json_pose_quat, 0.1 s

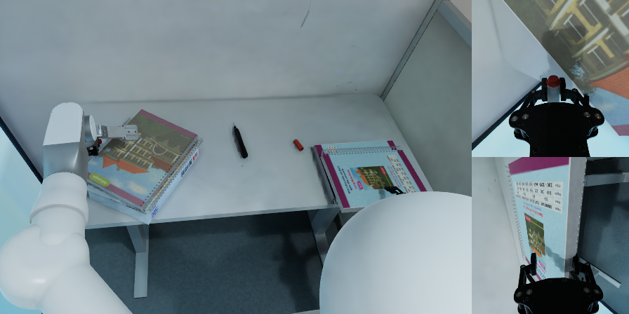R 457 -387 74, 81 3 -59, -59 -1 -81, 57. L 687 467 112, 56 8 -83, -82 -11 -56, 18. Camera 5 199 920, 59 -14 -79, -11 -99 9
{"right": {"position": [0.457, -0.387, 0.074], "rotation": [0.329, -0.638, 0.622, -0.314], "gripper": 0.057}, "left": {"position": [0.687, 0.467, 0.112], "rotation": [0.222, -0.718, 0.631, -0.193], "gripper": 0.018}}

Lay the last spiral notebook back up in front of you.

{"right": {"position": [0.490, -0.388, 0.082], "rotation": [0.331, -0.636, 0.617, -0.324], "gripper": 0.056}, "left": {"position": [0.685, 0.455, 0.101], "rotation": [0.220, -0.719, 0.630, -0.194], "gripper": 0.000}}
